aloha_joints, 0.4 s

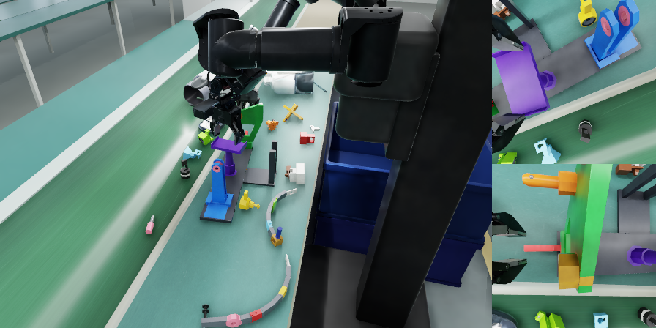R joints 79 -129 -33 -99 -39 11 30, 390 -277 94, -3 26 -96, 99 11 0, 32. L joints -90 9 -115 -99 -140 -59 39, 389 -14 152, 0 1 -100, 92 -38 0, 85. Camera 52 989 788, 21 -79 -57, -97 -26 0
[-1.569, 0.154, -2.000, -1.726, -2.435, -1.030, 0.683, 0.80, 1.380, -2.253, -0.579, -1.728, -0.687, 0.190, 0.526, 0.30]

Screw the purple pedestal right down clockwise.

[-1.266, 0.119, -1.531, -1.502, -2.057, -1.554, 0.154, 0.79, 1.380, -2.253, -0.579, -1.728, -0.687, 0.190, 0.526, 0.30]
